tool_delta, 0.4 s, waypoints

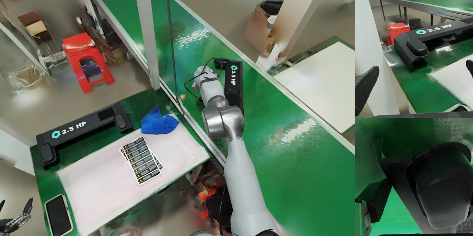R 241 910 639, 43 90 2, 38 -20 90, 80. L -620 791 132, -8 25 97, 100 -1 8, 99. Camera 939, 0 84 54, 100 0 0

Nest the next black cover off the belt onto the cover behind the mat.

R442480497491504481460 L500500500500500500501
